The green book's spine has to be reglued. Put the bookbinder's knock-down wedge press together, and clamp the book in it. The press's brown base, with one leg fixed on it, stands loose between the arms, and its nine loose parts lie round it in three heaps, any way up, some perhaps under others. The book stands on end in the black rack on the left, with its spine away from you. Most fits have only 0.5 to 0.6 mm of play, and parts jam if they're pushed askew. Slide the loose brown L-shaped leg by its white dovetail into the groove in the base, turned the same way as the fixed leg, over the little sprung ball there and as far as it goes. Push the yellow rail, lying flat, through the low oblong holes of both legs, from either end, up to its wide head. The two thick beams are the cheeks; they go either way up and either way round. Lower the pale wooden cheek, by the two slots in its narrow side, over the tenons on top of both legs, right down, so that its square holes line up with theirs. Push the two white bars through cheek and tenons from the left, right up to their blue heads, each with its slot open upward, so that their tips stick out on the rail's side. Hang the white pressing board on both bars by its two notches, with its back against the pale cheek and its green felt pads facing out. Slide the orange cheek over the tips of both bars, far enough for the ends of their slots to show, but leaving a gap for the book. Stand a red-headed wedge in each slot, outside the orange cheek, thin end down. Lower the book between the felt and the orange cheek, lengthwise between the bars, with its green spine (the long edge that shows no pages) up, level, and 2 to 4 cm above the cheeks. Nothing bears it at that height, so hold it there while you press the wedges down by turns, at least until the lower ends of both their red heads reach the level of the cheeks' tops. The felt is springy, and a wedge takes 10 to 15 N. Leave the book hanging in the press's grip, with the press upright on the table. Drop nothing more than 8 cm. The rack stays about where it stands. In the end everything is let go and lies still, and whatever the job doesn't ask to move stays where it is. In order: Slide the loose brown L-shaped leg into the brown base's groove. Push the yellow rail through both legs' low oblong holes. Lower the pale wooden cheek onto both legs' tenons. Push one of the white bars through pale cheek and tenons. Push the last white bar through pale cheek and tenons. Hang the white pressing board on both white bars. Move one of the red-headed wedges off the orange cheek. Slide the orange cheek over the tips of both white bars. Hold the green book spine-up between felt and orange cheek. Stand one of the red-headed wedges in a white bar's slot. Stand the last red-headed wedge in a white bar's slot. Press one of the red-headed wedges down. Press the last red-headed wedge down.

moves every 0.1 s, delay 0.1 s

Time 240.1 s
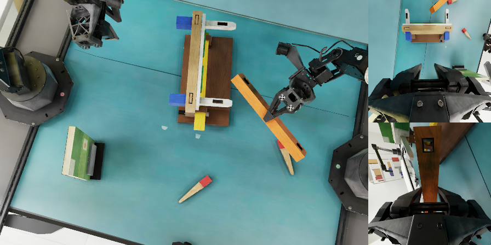C576 R553713304430555454542584536044 L467672343545589499494502400037

R487481518490515515490
R488481520491516516490
R490481524492517516490
R491482526492517516490
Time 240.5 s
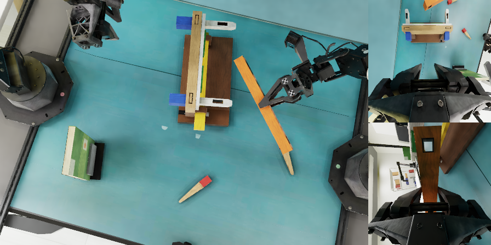C576 R549708310416539463534592521044 L467672343545589499494502400037

R494484528493517515490
R495485530494517515490
R497488532494517515490
R499489534495518515490
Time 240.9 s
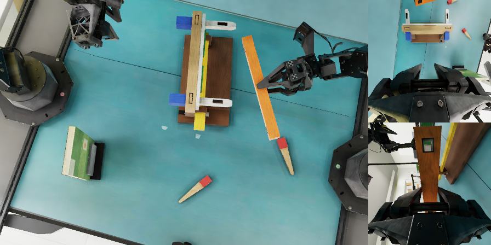C576 R547703321404520482519598506044 L467672343545589499494502400037

R499496535497518514490
R499502533497517513490
R499503523498512509490
R494504515499508506490
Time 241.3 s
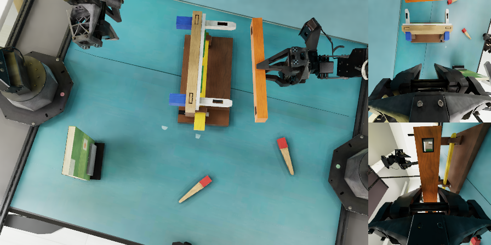C576 R546703333400506502506600499044 L467672343545589499494502400037

R490505508500504504490
R487506504500502503490
R486503501501500503490
R487498501502499503490
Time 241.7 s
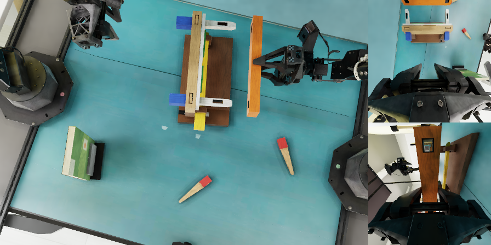C576 R544707337401504509503600496044 L467672343545589499494502400037

R487495501503499503490
R487494501503499502490
R486494500502499502490
R486493500502498502490
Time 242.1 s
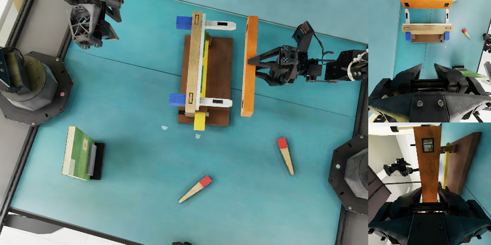C576 R541708337401503510503600496044 L467672343545589499494502400037

R489494499502498502490
R493494500502499502490
R495494500502499502490
R495493499502498502490
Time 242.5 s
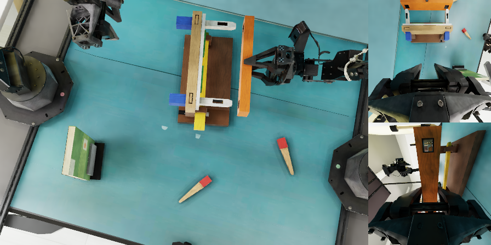C576 R539708337401503510503600497044 L467672343545589499494502400037

R495493499502498503490
R495493499502498503490
R497495499
R498497499
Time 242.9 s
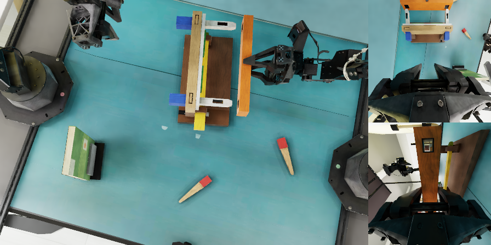C576 R539707337400502509502600497044 L467672343545589499494502400037

R499498499
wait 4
R498500501
R496500501
R494501501
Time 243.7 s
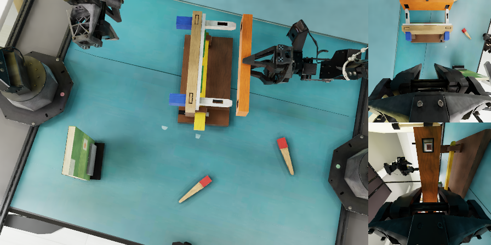C576 R538706337400501509500600498044 L467672343545589499494502400037

R493501500
R495502500
R498501500
hold
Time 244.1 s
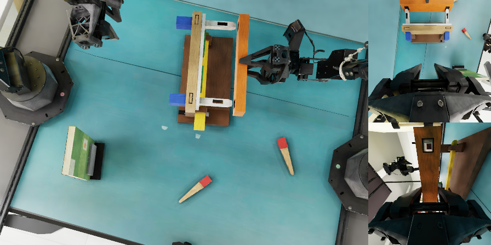C576 R536706337400500508500600499044 L467672343545589499494502400037

hold
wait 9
R499500499
R497500500
R496500500
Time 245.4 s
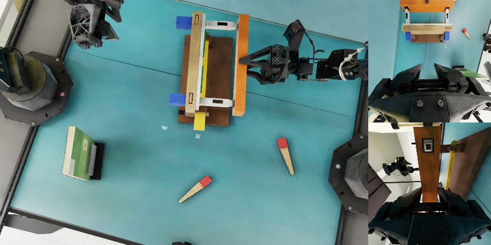C576 R536706337400501509501600498044 L467672343545589499494502400037

R496500500
R496501501
R495501501
R494501501
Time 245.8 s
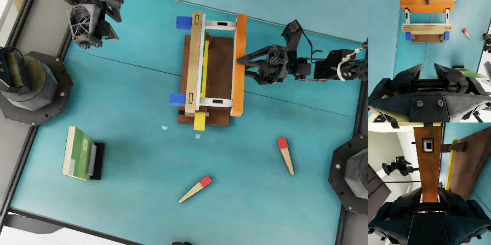C576 R534706337400501509500600499044 L467672343545589499494502400037

R494501501
R493502501
R493501501
R493501501
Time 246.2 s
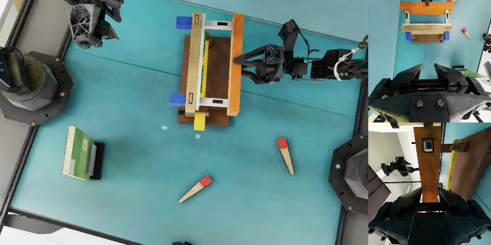C576 R532706337400501509500600499044 L467672343545589499494502400037

R493501501
R493502502
R492501501
R492500501
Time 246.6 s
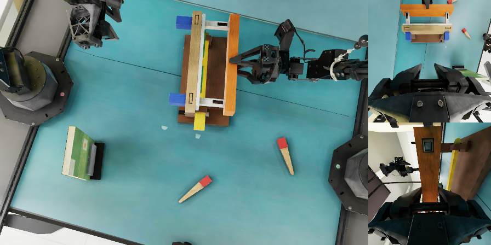C576 R530706337400501509501600498044 L467672343545589499494502400037

R492501501
R493501501
R493501502
R493501501
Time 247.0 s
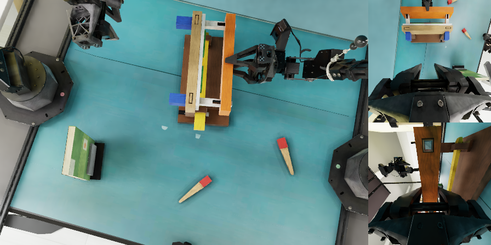C576 R527706337400501509501600498044 L467672343545589499494502400037

R492500501
R492501501
R492500501
R493500502
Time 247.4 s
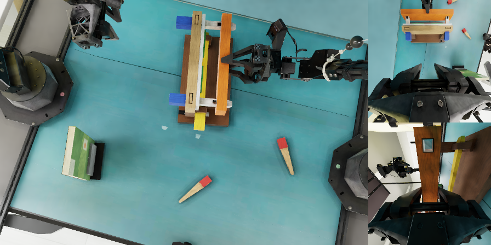C576 R525706338400501509501600498044 L467672343545589499494502400037

R493500502
R493500502
R493501502
R494501501
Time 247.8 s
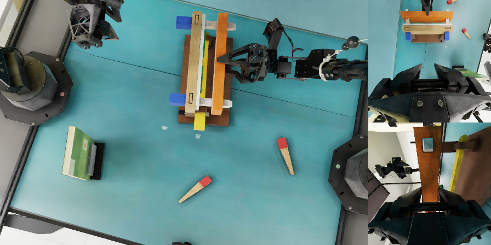C576 R522706338400501509501600498044 L467672343545589499494502400037

R496501501
hold
hold
hold
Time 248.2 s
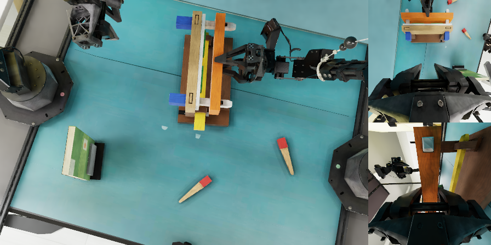C576 R521706338400501509501600498044 L467672343545589499494502400037

hold
L498510497495497503500
L496520494491495507500
L494530489486493511500
L491536487484491514500
L489537486484491516500
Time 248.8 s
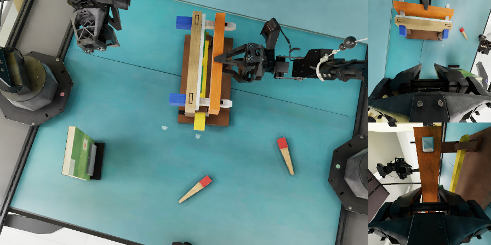C576 R521706338400501509501600498044 L466679340538592492500491400037

L489535485483491516500
L488532485484491515500
L487531485484490515500
L486529483484490516500
